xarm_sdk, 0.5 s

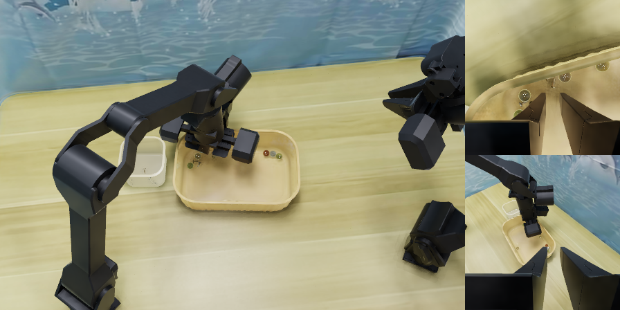R 120 -186 374, 55 57 -61, 72 -69 1, 13. L 265 59 37, 6 -3 -100, -45 -89 0, 13. Camera -226 89 935, 47 -7 -88, -16 -99 -1
right.set_servo_cartesian([120.0, -185.6, 373.7, 179.3, -52.5, 46.6])
right.set_gripper_position(126)
left.set_servo_cartesian([265.5, 59.2, 36.8, -179.8, -3.7, -26.9])
left.set_gripper_position(133)

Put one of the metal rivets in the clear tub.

right.set_servo_cartesian([123.7, -182.2, 370.5, 179.7, -51.4, 46.2])
right.set_gripper_position(140)
left.set_servo_cartesian([266.7, 57.2, 17.3, -179.7, -3.7, -27.0])
